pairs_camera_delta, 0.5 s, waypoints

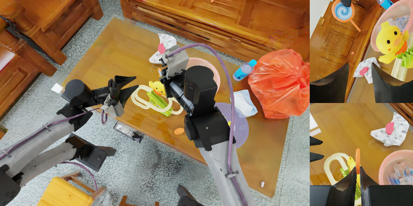R 32 -92 498, -44 -67 59, 87 -48 11, 5. L -78 -77 556, 97 -24 7, 15 78 61, 36. Camera 986, 0 -32 -95

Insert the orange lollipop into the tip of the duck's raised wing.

R: position x=-32 y=-9 z=+36 rotation rx=-9.2 ry=+4.0 rz=-12.9 grip=-5 | L: position x=-28 y=+80 z=+84 rotation rx=+30.8 ry=-19.9 rz=+7.6 grip=+1
